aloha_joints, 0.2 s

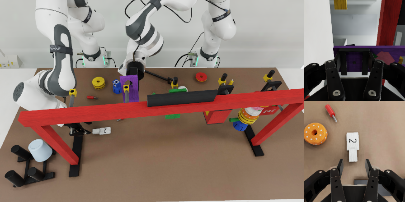R joints 9 22 -13 -108 40 120 -118, 612 -321 57, -3 50 -87, 100 7 0, 51. L joints -68 19 15 -102 112 127 -42, 621 -86 308, 100 -1 1, -1 0 100, 52. Camera 1047 -42 876, -58 3 -81, 3 100 2
[-1.180, 0.339, 0.268, -1.788, 1.951, 2.215, -0.727, 0.60, 0.154, 0.377, -0.221, -1.888, 0.692, 2.090, -2.068, 0.58]

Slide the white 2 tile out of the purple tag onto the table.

[-1.166, 0.377, 0.271, -1.743, 1.956, 2.240, -0.729, 0.13, 0.154, 0.377, -0.221, -1.888, 0.692, 2.090, -2.068, 0.59]
